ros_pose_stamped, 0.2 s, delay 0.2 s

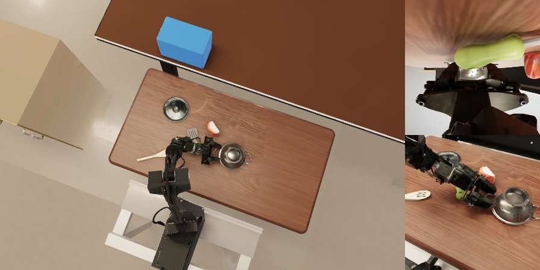R 272 -31 25, 17 -88 -45, 98 18 0, 36. Camera 115 -35 1076, 19 7 -98, 32 -95 0
pose: {position: {x: 0.2722, y: -0.0314, z: 0.0248}, orientation: {x: 0.545, y: 0.655, z: -0.334, w: 0.404}}
gripper: {position: 0.0358}

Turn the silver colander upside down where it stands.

pose: {position: {x: 0.2731, y: -0.0269, z: 0.0195}, orientation: {x: 0.549, y: 0.658, z: -0.326, w: 0.399}}
gripper: {position: 0.0520}
